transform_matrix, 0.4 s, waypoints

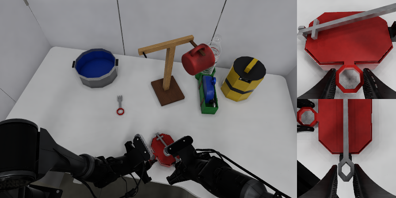R 182 -123 79, 28 24 -93, 65 -76 0, 17. L 202 -22 31, 46 -55 -69, -77 -64 -1, 31. Camera 20 -46 716, 52 9 -85, 17 -98 0
right matrix: 0.704 0.651 0.284 0.182 0.605 -0.759 0.241 -0.123 0.372 0.002 -0.928 0.079; gripper: 0.017
left matrix: 0.438 -0.771 0.463 0.202 -0.536 -0.637 -0.554 -0.022 0.722 -0.006 -0.692 0.031; gripper: 0.031

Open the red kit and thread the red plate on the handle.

right matrix: 0.652 0.646 0.398 0.218 0.552 -0.764 0.335 -0.097 0.520 0.001 -0.854 0.139; gripper: 0.012
left matrix: 0.444 -0.771 0.457 0.202 -0.539 -0.637 -0.551 -0.022 0.715 -0.002 -0.699 0.031; gripper: 0.000
